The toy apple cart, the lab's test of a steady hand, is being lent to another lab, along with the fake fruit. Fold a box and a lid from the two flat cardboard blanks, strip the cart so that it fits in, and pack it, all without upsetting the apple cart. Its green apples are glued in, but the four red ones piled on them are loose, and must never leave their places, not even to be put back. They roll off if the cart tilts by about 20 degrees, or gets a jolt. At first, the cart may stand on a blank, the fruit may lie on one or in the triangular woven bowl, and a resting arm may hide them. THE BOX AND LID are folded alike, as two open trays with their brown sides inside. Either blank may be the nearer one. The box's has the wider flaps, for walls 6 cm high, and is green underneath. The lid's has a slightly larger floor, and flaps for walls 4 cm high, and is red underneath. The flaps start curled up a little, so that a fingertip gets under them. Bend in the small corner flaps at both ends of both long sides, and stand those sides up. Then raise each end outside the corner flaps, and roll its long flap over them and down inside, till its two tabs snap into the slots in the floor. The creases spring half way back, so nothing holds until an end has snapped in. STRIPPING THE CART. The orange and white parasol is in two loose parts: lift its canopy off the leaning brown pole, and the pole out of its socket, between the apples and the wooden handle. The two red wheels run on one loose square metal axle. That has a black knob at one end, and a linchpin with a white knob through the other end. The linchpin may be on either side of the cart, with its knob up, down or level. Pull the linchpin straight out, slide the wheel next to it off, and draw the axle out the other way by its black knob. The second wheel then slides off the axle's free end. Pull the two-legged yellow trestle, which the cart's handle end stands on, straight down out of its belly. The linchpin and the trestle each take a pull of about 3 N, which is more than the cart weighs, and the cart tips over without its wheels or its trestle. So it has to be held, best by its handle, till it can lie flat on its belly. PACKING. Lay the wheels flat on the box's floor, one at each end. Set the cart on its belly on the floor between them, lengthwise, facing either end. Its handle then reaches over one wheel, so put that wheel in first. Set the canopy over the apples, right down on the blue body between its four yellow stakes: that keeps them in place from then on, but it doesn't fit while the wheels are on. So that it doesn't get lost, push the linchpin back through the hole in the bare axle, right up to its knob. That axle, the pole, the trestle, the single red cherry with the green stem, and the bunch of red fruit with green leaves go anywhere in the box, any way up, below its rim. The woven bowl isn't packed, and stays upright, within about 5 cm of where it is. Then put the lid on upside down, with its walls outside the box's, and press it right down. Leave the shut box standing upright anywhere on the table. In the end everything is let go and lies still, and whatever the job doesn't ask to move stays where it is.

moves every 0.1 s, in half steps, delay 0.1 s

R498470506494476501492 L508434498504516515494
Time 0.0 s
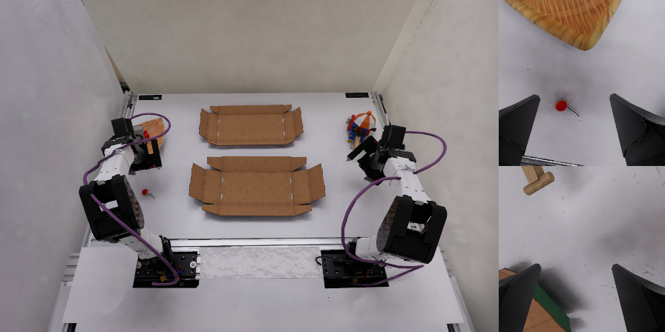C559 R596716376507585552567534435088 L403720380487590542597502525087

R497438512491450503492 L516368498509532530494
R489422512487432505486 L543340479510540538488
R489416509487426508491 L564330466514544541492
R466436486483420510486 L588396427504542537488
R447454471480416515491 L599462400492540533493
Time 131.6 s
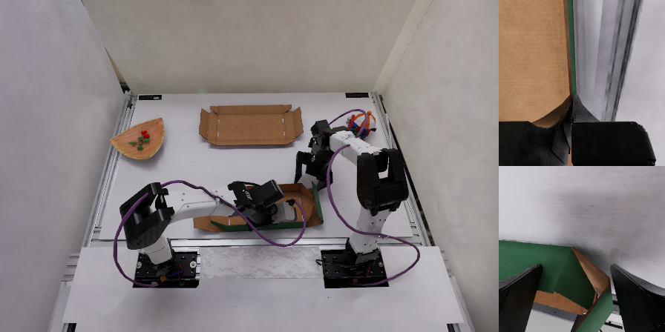C559 R550731364472596493595527483083 L509729326538592500506497400003

R502496475488500499500
R502496472487500501500
R501496474488500499500
R501496474488500499500
R501496474488500499500
R501496474488500499500
R502496472488500499500
R501496474488500499500
R501496477490500500500
R501496477490500500500
R501496477490500500500
R501496477490500500500
R501496477490500500500
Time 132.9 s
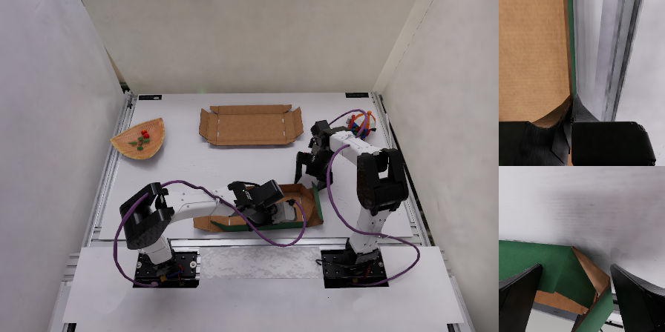C559 R550731364472596493595527482083 L509729326538592500506497400003

R502496479490500500500
R501496484493500500500
R501496491
R501498496
R501498496
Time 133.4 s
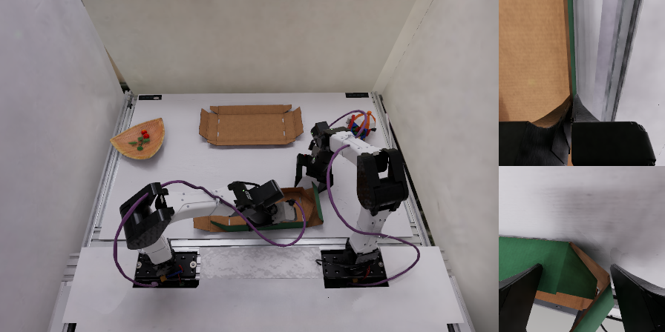C559 R550730362472595489595526481083 L509729326538592500506497400003

R499498497
hold
hold
hold
hold
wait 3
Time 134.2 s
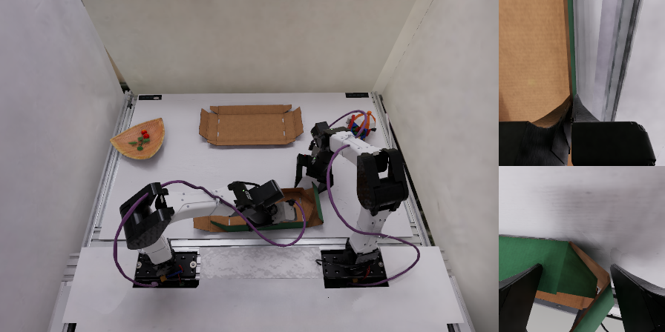C559 R550730361472595489595526481083 L509729326538592499506497400003

hold
hold
hold
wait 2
R493492514508502488500
R486484524512504475500
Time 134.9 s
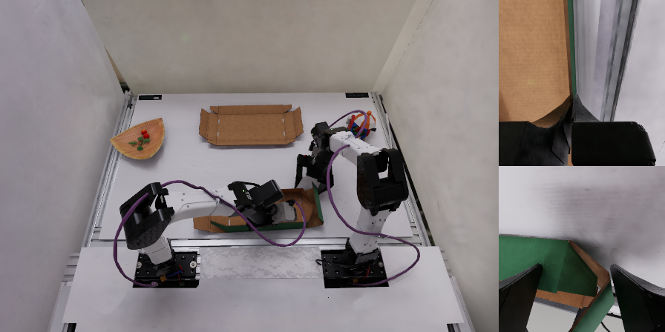C559 R550730361472595488595525481083 L509729325538592499506496400003

R479478524514506469500
R473474522512506467500
R472480517510506471500
R471486514507508471500 L502500504
R467490514507508478500 L502500504
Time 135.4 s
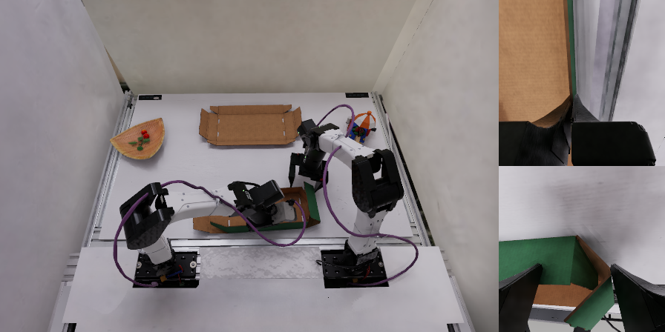C559 R546727361490599492598508482084 L509729325538592498506496400003

R464492514507508483500 L502500504
R463494516508508488500 L502500504
R458494515508506491500 L502500504
R453496516507506497500 L502500504
R451500515505506503500 L502500504
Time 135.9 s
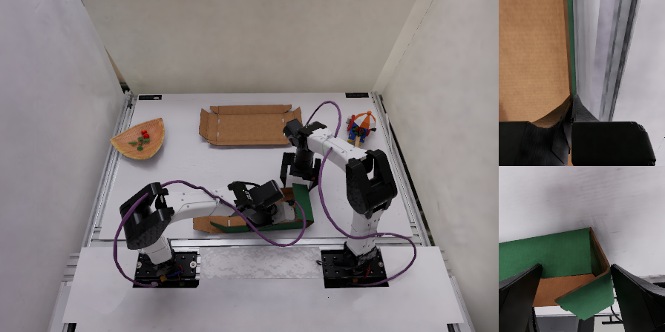C559 R540725361499600495598500483084 L509729325538592498506496400003

R459502518504506505500 L502500504
R462504517504506505500
R459504518503506507500
R457504517503504507500
R454504517503504509500
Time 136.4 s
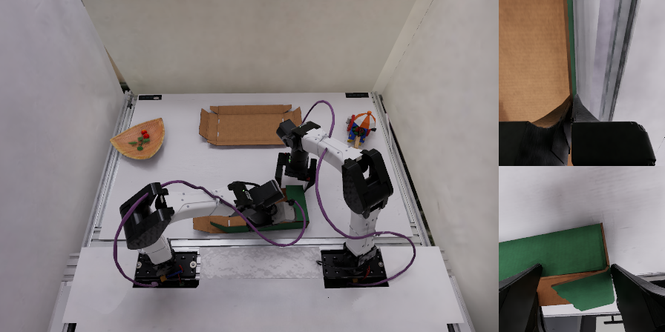C559 R537724360500600494598499481084 L509729325538592498506496400003

R454502517505504511500
R456502518505504511500
R456502518504504512500
R456502518504504512500
R461502515504504512500
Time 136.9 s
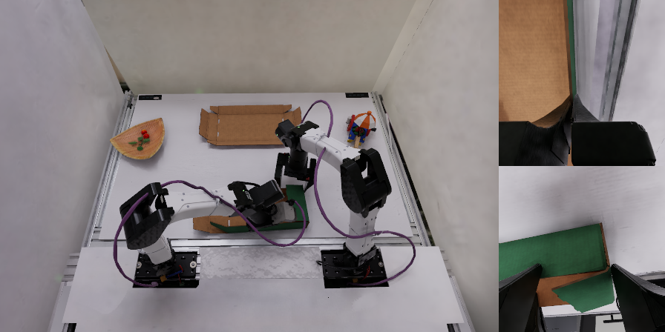C559 R537725360501600494598498482084 L509729325538592498506496400003

R466502511505504511500
R470502509505504511500
R469502510505504511500
R467502509505504511500
R467502509505504511500
R467502509505504511500
R467502509505504511500
R467502509505504511500
R470502509505504511500
R471502507502504511500
R471502507502502511500
R471502507502502511500
R471502507502502511500
R471502507502502511500
R471502507502502511500
R471502507502502511500
R471500507502502511500
R471500507502502511500
R471500507502502511500
R470484509517502536500
R466468511530500559500
